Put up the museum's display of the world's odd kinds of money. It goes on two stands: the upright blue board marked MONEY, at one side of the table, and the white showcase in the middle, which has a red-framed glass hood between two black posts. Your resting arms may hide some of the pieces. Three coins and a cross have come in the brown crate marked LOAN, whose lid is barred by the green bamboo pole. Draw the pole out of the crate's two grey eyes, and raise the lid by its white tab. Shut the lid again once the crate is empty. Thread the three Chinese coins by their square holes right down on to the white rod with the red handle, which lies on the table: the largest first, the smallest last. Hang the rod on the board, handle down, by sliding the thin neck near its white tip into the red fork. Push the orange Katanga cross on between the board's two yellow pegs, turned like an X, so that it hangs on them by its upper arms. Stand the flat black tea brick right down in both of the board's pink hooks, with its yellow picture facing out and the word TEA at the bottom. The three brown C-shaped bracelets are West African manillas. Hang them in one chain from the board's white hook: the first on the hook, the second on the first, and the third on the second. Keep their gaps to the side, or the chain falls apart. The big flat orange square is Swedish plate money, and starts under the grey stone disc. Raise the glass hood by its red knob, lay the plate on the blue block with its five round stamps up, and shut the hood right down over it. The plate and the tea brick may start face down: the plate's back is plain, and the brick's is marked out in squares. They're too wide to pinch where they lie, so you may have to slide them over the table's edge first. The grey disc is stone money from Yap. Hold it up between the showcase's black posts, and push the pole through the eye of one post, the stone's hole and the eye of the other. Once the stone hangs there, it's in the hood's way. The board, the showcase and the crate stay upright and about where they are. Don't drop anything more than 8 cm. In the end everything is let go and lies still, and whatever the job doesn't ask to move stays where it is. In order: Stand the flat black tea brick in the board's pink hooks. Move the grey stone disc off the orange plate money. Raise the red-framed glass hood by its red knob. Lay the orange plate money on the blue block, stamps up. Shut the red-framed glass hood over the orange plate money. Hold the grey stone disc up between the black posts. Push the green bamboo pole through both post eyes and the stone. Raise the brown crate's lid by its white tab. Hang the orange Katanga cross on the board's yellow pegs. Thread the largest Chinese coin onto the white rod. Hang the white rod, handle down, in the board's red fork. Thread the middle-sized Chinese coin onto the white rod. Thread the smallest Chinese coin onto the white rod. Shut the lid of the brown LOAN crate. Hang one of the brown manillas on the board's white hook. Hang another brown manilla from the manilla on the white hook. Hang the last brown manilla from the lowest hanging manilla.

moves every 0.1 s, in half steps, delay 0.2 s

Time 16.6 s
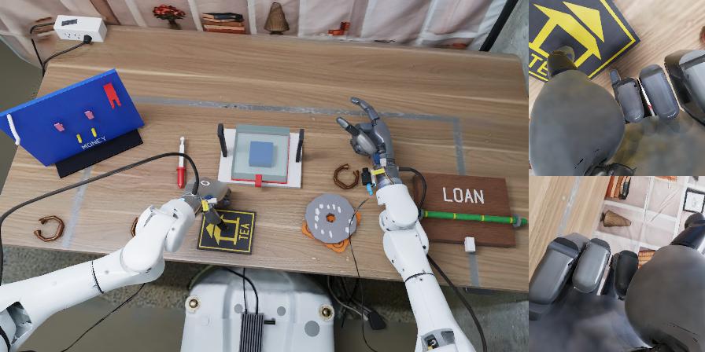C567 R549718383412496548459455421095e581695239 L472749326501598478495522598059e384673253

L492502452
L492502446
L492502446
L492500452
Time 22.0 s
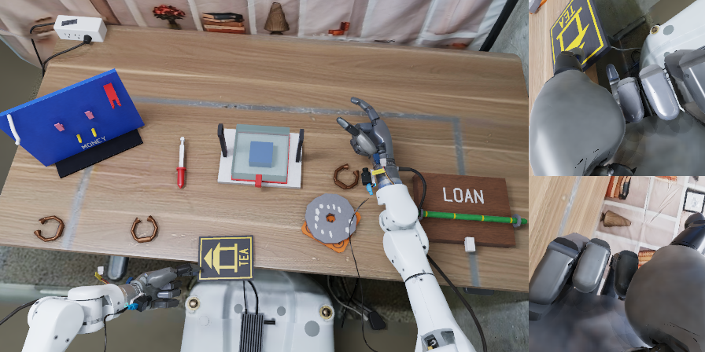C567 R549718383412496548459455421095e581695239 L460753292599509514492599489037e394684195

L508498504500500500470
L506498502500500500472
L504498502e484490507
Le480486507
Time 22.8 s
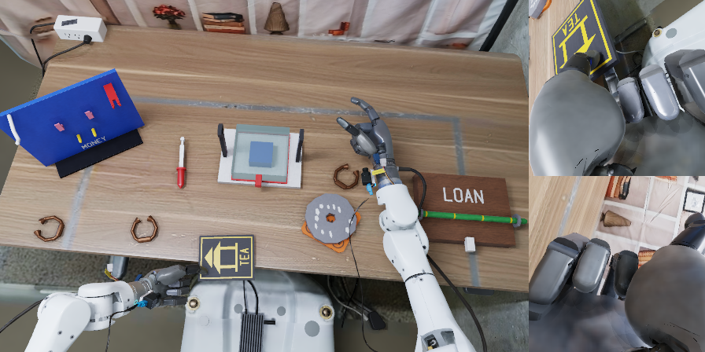C567 R549718383412496548459455421095e581695239 L462753293599510513492599489004e392683197

L500478500
L500458500
L498444504
L498440504e476478501
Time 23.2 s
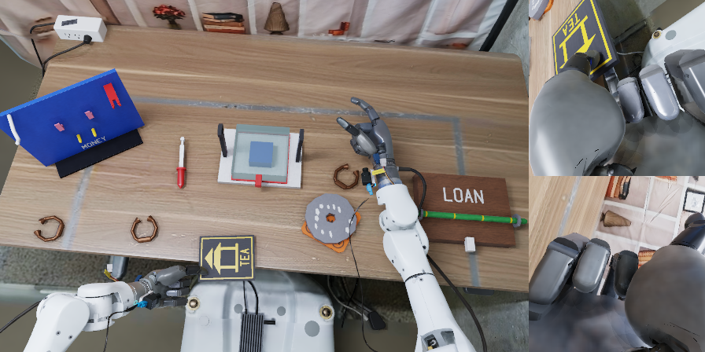C567 R549718383412496548459455421095e581695239 L462749292599510513492599489004e391682197

L498462504e474478503
L494490502
hold
hold
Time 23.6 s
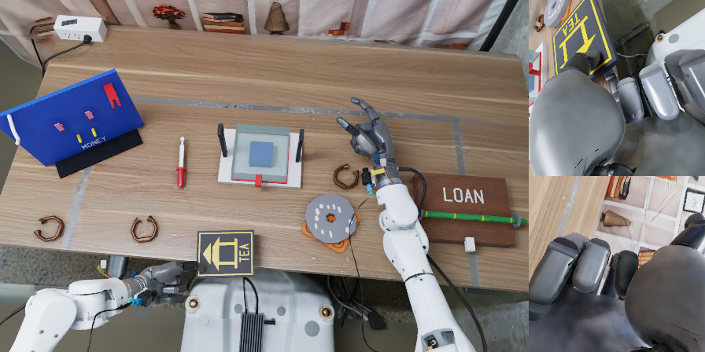C567 R549718383412496548459455421095e581695239 L462742293599510513492599489004e388680197

hold
R499498472508494494500 L489486521514506497499
R497494444515490485500 L476474539526510495499
R498502404523484473494 L459466556538516494499
R494504380528478467494 L449460562548522494499
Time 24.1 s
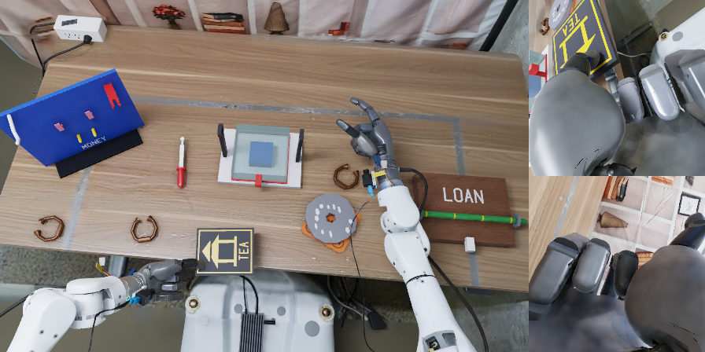C567 R549716378411498545459462417095e583694236 L461739297599506510494600499004e386678198

R494512376530478461500 L443460561550524498499
R492516380528480459500 L441466557550524500499
R491522394526480457500 L438468555550526502499
R490526404526480453500 L438470555550526506499
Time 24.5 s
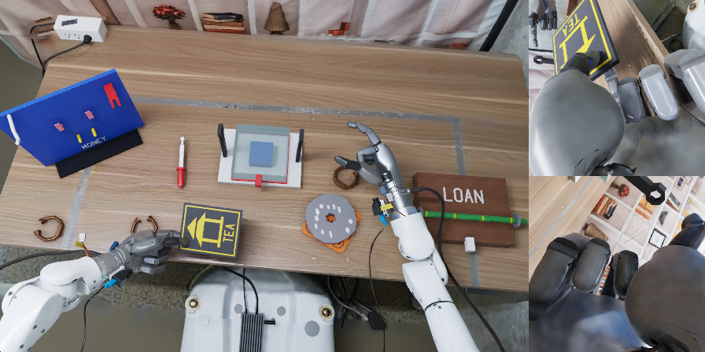C567 R546717351406518530469496405090e591692226 L449729310600503491501592540004e380672204

R488530422522484451495 L439472557549526512499
R489534432518486449495 L441472559549526514499
R483536445516488447500 L441472565549526518499
R484542455514490447500 L441472569547526524499
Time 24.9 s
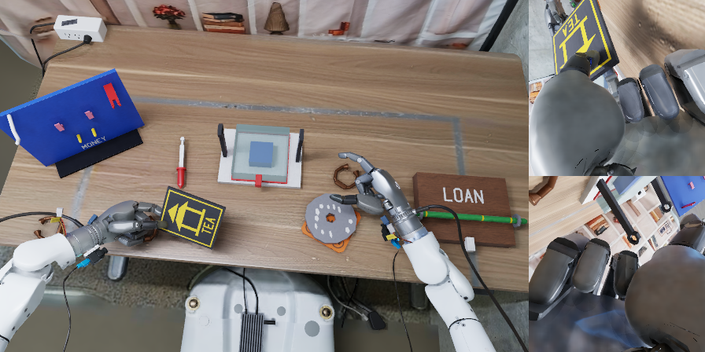C567 R543723337413543524482517403085e597688219 L439724318596514476505575566004e378672212

R482542463508492446500 L443468575545524530499
R483542469503494444500 L444464579544522532499
R485534471497498444494 L444460583542520536499
R487532471494502446494 L444456587538518540499
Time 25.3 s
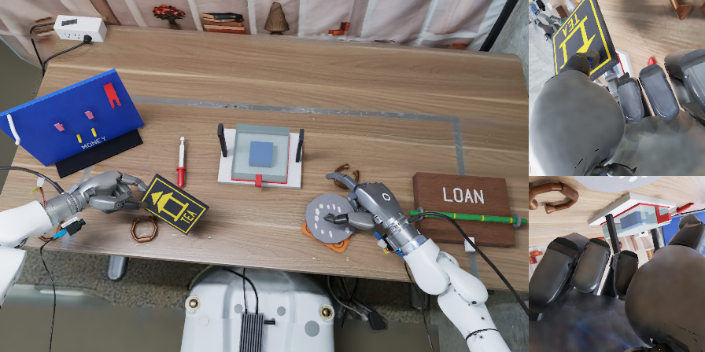C567 R540733330436573523497527404085e603681212 L428720330584542467507553585004e378673226

R492522466488504449495 L442446591534516546499
R496514462482506449500 L440440593532512549499
R506498458478510451500 L438428591530502551499
R510488453476512455500 L436422589526496553499
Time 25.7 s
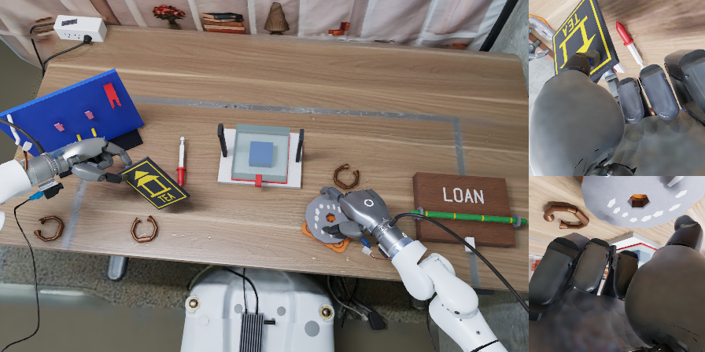C567 R540740324471594516502517402076e607675206 L416714346561574471504534594004e376667239

R512482457478510465494 L432414579522488553499
R508482462483508475494 L427406571522480549499
R501486482491504488500 L420404556520470543499
R494492494 L418406544520462539499e489478482
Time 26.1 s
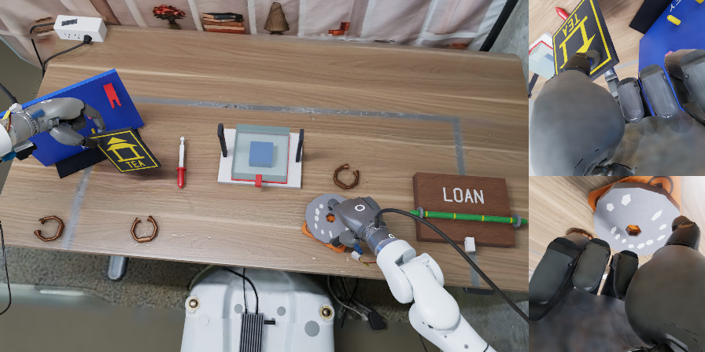C567 R545739316499600501496501400069e610671206 L401699363531595489485516598004e372656243

L415416526519456531499e497506476
L425416517523454521499
L436436505521462515499
L454456498516472509499
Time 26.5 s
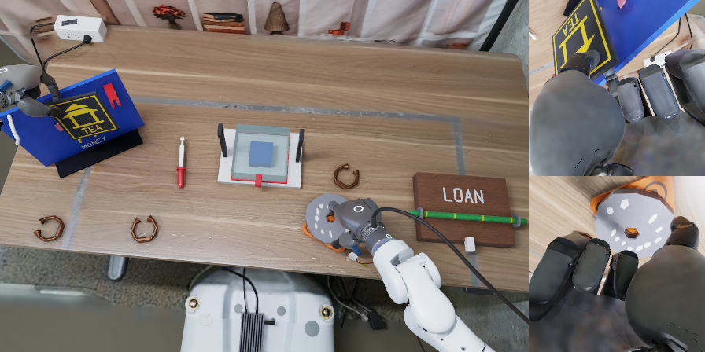C567 R544738315500600500496500400069e610671207 L382681370507599509453496588004e370652239

L476482497508486504499e506522494
L496496498e506520502
L504500500
L502494502
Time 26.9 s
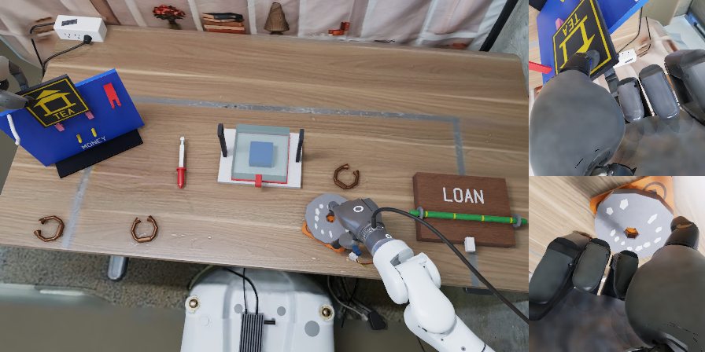C567 R544738315500600500496500400069e610671207 L376676369502599516443488581004e370653237

L500496502
hold
hold
hold
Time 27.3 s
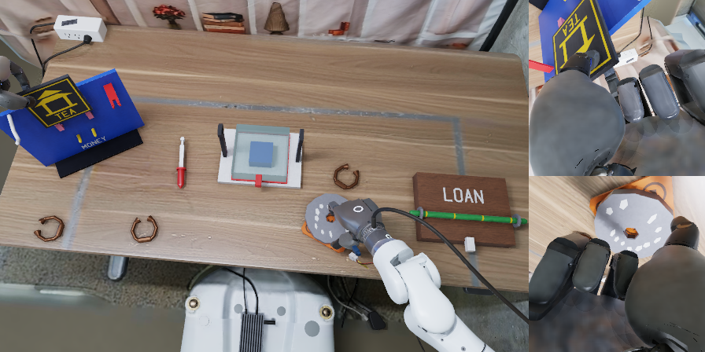C567 R544738315500600500496500400069e610671207 L376675370502599517443487581004e370654237

hold
L496504508
L493508516
L491510520
L493508522500502498499e509514520
L497504514e509516514
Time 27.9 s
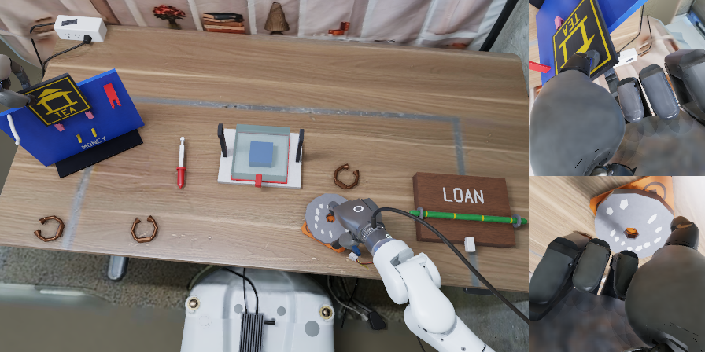C567 R544738315500600500496500400069e610671207 L375677372502599517443487581004e371655239

L498500506
L498504500
L498512500
L498518500
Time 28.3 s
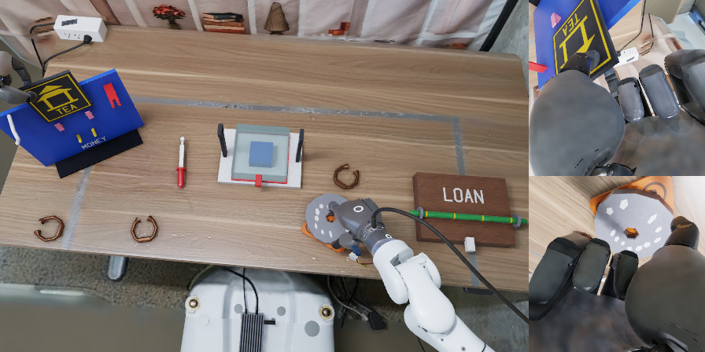C567 R544738315500600500496500400069e610671207 L375677374503598517444487582004e372656241

L498522500
L496524500496500498499
L496524502
L496522504494500496499e507514512
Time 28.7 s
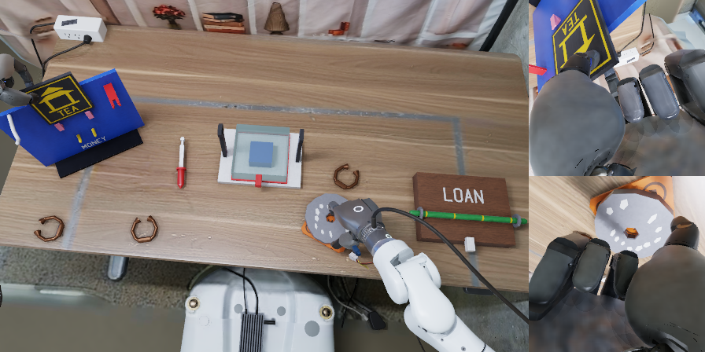C567 R544738315500600500496500400069e610671207 L374681374503599517444488582004e372657241

L498522504494500496499e509514514
L500510504
hold
hold
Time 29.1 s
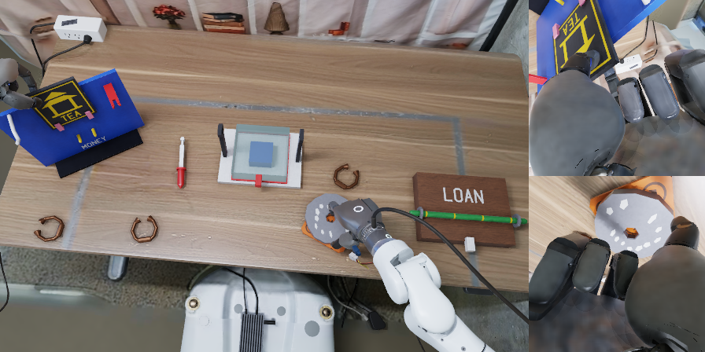C567 R544738315500600500496500400069e610671207 L374685375505599513444492582004e373659242

hold
hold
R500512500 L498502500500500500529
R502526498 L498500500500500500529
R502542496 L500500500500500500517
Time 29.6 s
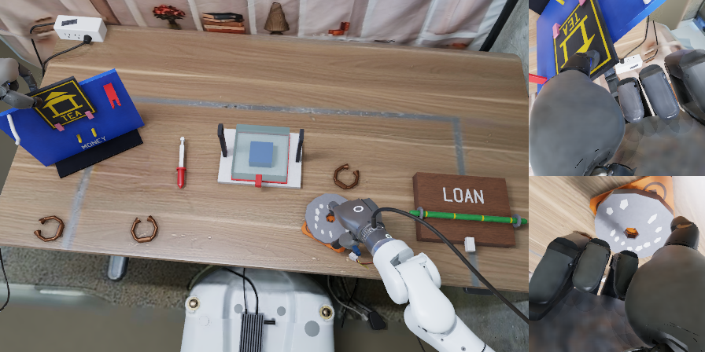C567 R544738315500600500496500400069e610671207 L374685375505599513444492582011e373659242

R502550496500502500500
R500544496 L500484500
R498532496 L500468500
R498520500 L512444509502504504500
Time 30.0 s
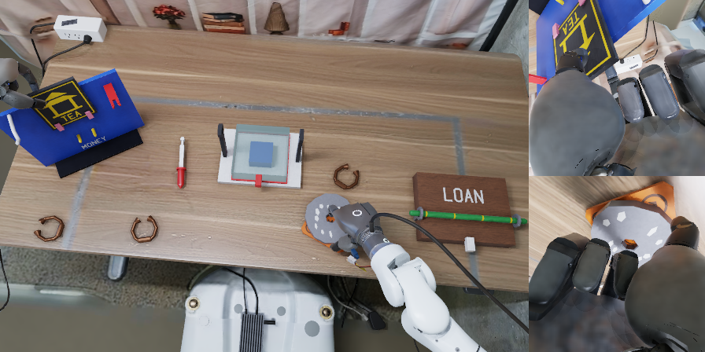C567 R544746315500600500495500400069e609673206 L374684375505599513444492582027e373658243

R498516502 L525430517506508508500
R496510504500500500485 L566436539513524517500
R494504506500500500485 L601452555515536527500
R496502504500500500460 L621466559517542531500e516502547
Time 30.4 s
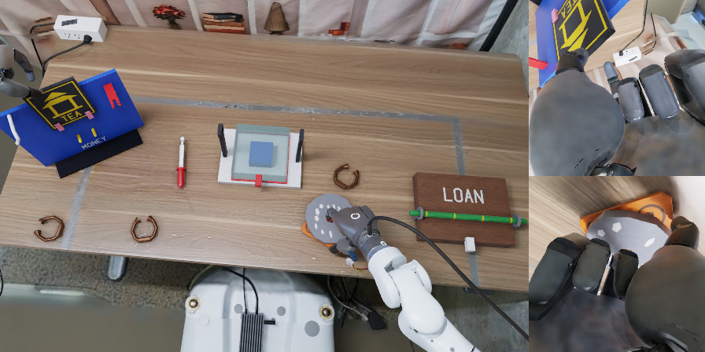C567 R544749315500600500495500400059e608674206 L379673379500599517451485586027e373656247

R498502502500500500460 L625468556517542531500e520506549
R498502502500500500460 L634482546517544527500
R500502500500500498460 L638490536515546525500
R500502500500500498460 L637506522513544523500
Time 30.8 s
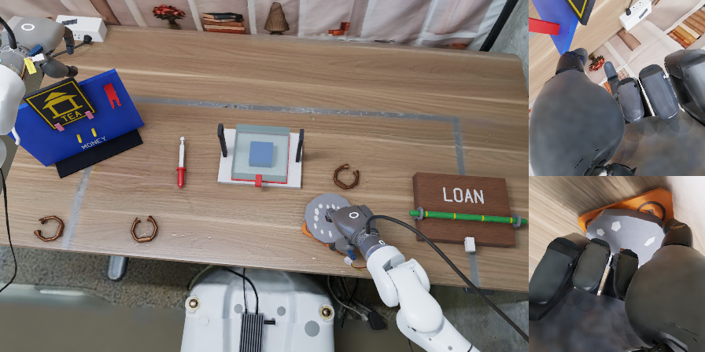C567 R544749315499600500495500400053e608675207 L403668390485594531483466593027e376656255

L637514516513544521500
L638524504511544522500
L636528496509544522500
R500490500 L633534484509546520500
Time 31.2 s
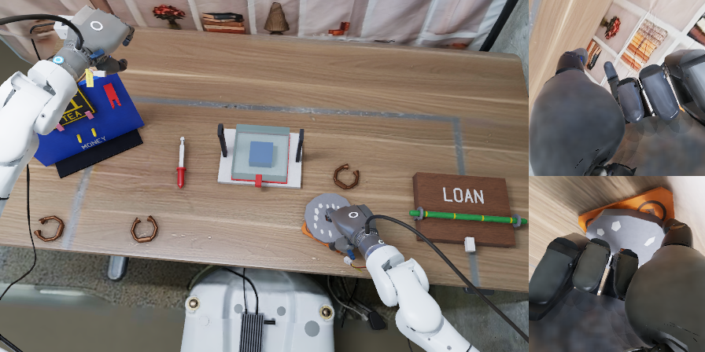C567 R544749316500600501495501400053e608675207 L430670393481587546518458589027e380657262

R500480500 L629536476507546520500
R500468500 L620544464505546520500
R500460504 L620546456505546520500
R500472504 L612554447503546520505
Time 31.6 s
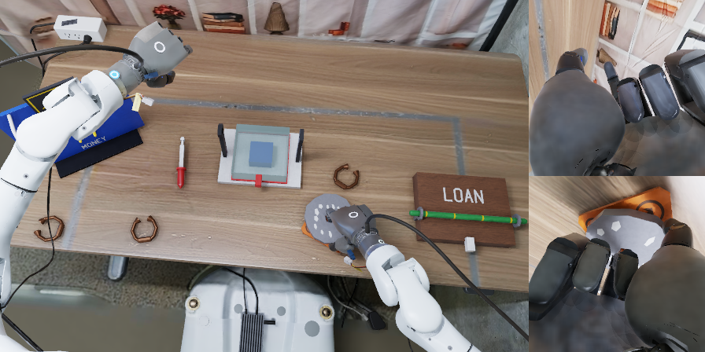C567 R544747315500600499495499400053e608675207 L456678388485581556552458574027e384659268

R500486504 L609558439503548520505
R500496502 L595566434501546520500
R500496502 L585576428499546522500
R500496502 L569586425497546522500
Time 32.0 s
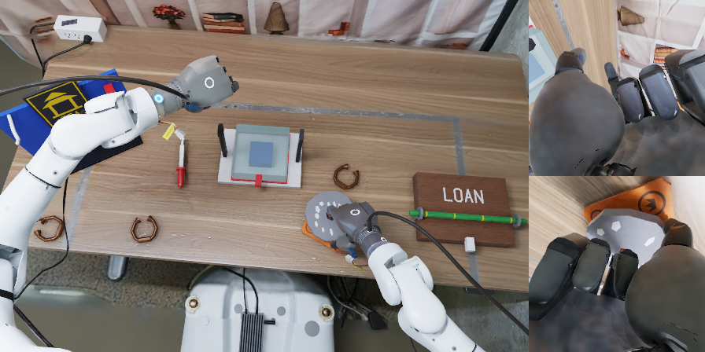C567 R544744315500600500495500400053e609673207 L477690376493578562579466551031e388660272

R500496502 L556592421495544522500
L540600420493540522500
L534602416493540522500
L528606415493540522500
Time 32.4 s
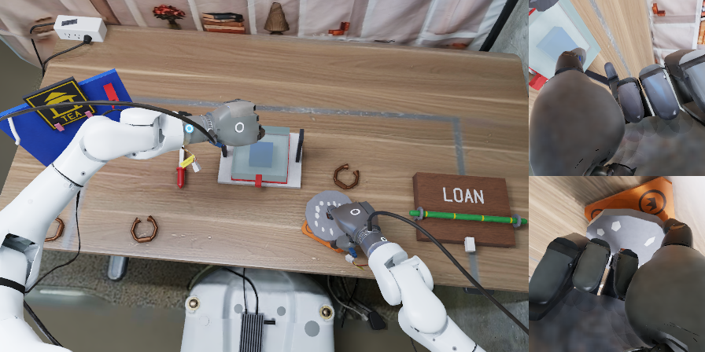C567 R544743315500600500495500400053e609673207 L488708361500579562595482524031e392661276

L526606415493538522500
L521586429493532518500
L517566443495524512500
L509532472498512506500
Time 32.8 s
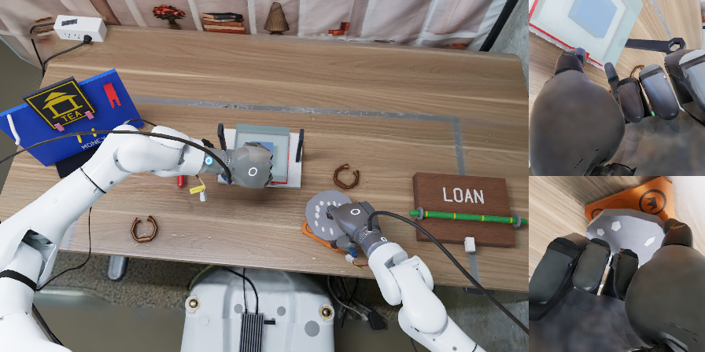C567 R544743315500600500495500400053e609673207 L493728345503581558600497498031e396663278

L503512488
hold
hold
hold
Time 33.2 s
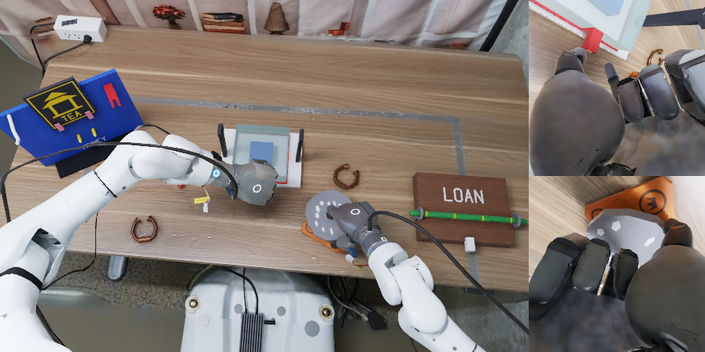C567 R544743315500600500495500400053e609673208 L494732342504582558600500493031e398663279

hold
R473494489498490502490
R447490478498482504490
R412482464496470508490
R388480451496464508490
R380476449498462508490
R378476450498462506490
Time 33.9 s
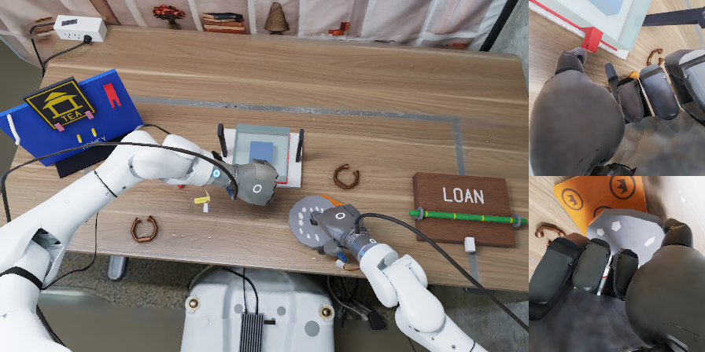C567 R528740309496600498513498401053e609674210 L494732342504582558600500493031e398663279

R378474452500464504490
R376472454502466502490
R372480456502466502490
R368486460504464500490
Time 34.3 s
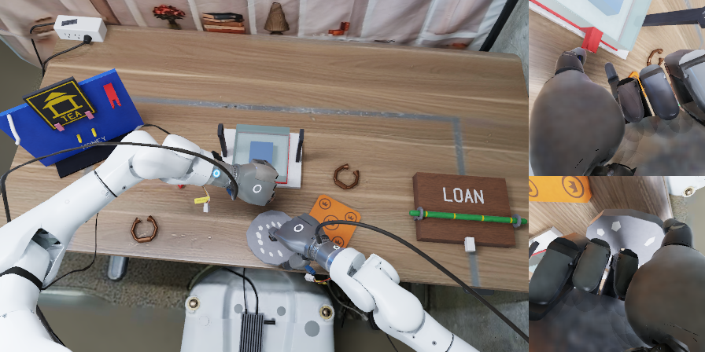C567 R505736299495600496537498407052e603681218 L494732342504582558600500493031e398663279

R371510482506462498490
R374532502506462496490
R405544516504470494490
R427540519504476494490
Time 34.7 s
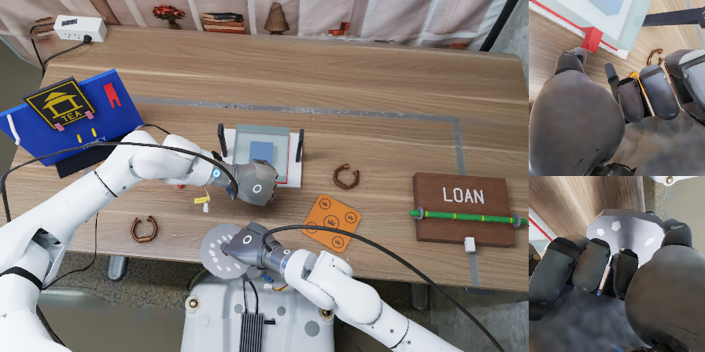C567 R480738294497600498559500419052e591691228 L494732342504582558600500493031e398663279

R465524516504488496490
R486508507
hold
hold
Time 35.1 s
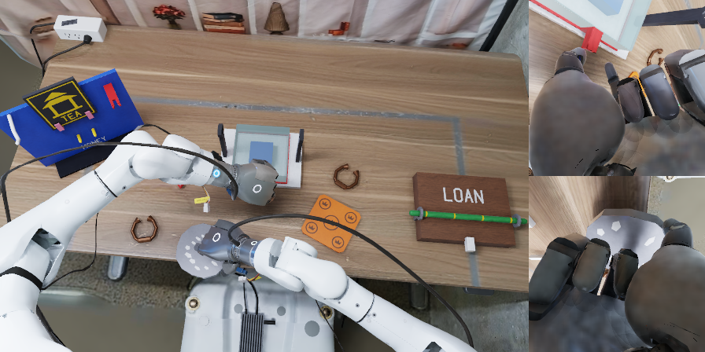C567 R471742297500600500567500426052e583695238 L494732342504582558600500493031e398664279

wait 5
R500522500 L500514510
R502544500 L501528520498502500500
R504544496 L501532522
R502534494 L501526522
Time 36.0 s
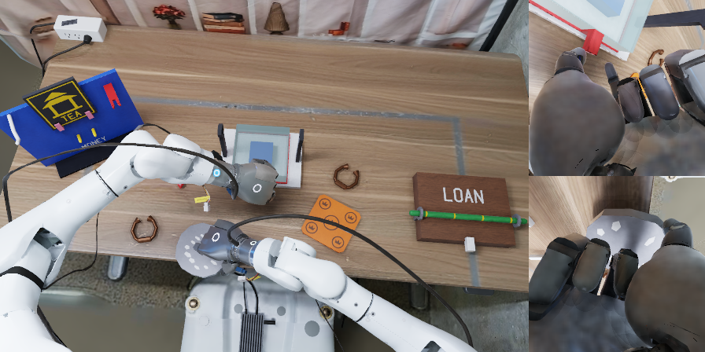C567 R470746298499600501567501426052e583695238 L494735344504582557600500492031e399664280

R502518496 L501522518
R502508496 L503522516
R502500494498500500518 L502512510500500500478
R504500494498500500518 L502502504500500500478
